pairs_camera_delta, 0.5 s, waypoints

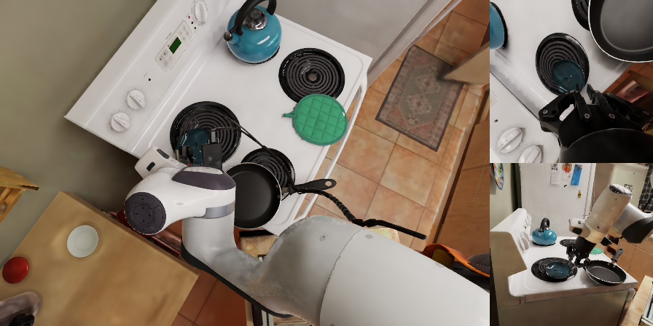R -156 4 675, -2 -20 98, 1 98 20, 24. Camera 749, 1 -22 -97

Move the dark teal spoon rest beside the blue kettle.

position x=-2 y=-1 z=+54 rotation rx=+0.2 ry=+0.0 rz=+0.1 grip=+1
